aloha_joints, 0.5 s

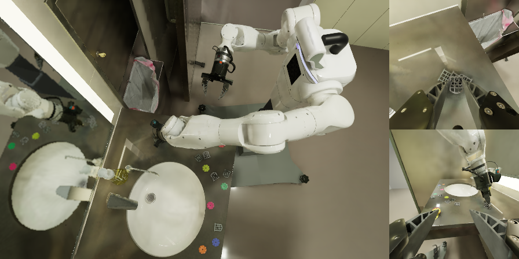R joints -101 -68 97 -128 10 33 68, 353 -16 142, 35 90 -26, 93 -37 0, 58. L joints 154 76 -113 -67 -125 27 -20, 609 108 30, 32 -28 -91, -63 -78 2, 30. Camera 479 437 1071, -3 -31 -95, -100 10 0
[2.687, 1.318, -1.980, -1.177, -2.185, 0.479, -0.352, 0.35, -1.764, -1.183, 1.686, -2.238, 0.175, 0.579, 1.179, 0.68]

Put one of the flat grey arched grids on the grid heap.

[2.738, 1.346, -1.994, -1.109, -2.234, 0.505, -0.317, 0.28, -1.764, -1.183, 1.686, -2.238, 0.175, 0.579, 1.179, 0.68]
